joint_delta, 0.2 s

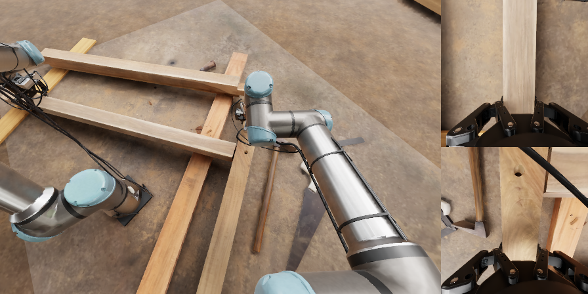R joints 130 -46 64 -122 -97 17, 569 184 117, 25 6 -97, -38 93 -4, 71. L joints 162 -65 97 -122 -90 -40, 62 1047 81, 0 0 -100, -93 -38 0, 64. Camera 153 30 761, 34 27 -90, 62 -79 0

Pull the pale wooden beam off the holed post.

R500501498501500500460 L500497498505500500459
